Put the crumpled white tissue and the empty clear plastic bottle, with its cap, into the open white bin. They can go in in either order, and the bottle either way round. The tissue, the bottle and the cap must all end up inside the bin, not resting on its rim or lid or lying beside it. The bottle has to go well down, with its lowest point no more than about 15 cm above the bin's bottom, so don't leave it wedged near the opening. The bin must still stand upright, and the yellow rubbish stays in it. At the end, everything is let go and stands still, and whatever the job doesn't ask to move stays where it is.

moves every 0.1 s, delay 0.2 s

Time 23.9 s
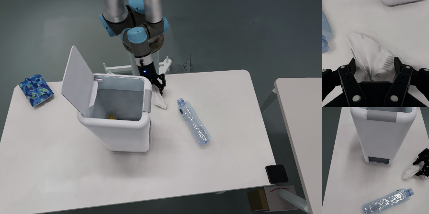C563 R503747387524584451596471498077

R500500500500500500487
R500500500500500500488
hold
hold
hold
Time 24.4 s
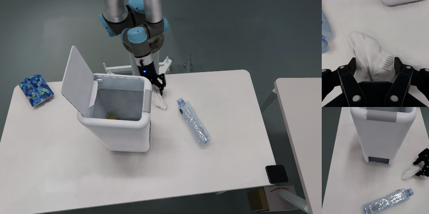C563 R503747387524584451596471498072

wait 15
R500501500
hold
R500502500
R500502500
R500503500
R500503500
R500500500
R500500500
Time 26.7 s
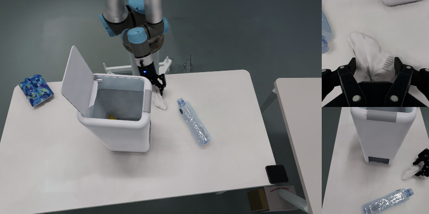C563 R503748387524584451596471498072

hold
hold
hold
hold
R500500500500500500460
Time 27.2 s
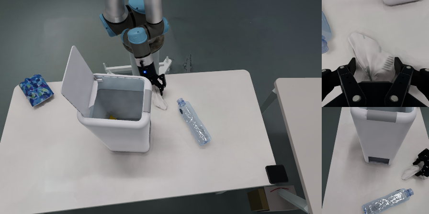C563 R503748387524584451596471498072

R500500500500500500460
R500496500500500500460
R500493500
R500494500
R500497500
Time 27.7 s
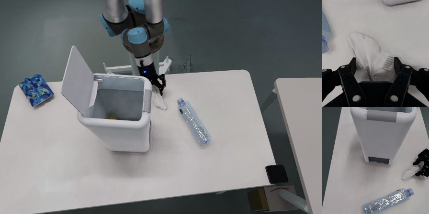C563 R503747387524584451596471498070

hold
hold
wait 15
R500496500
R500491500
R500481500501499501490
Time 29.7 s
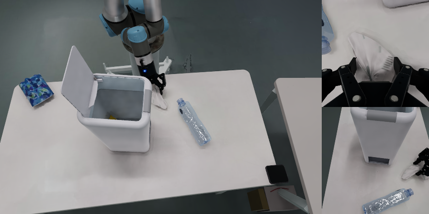C563 R503746387524584451596471498070

R499475500
R499465499503497503490
R498460498504495504490
R498448498505493505490
R497441499504493505490
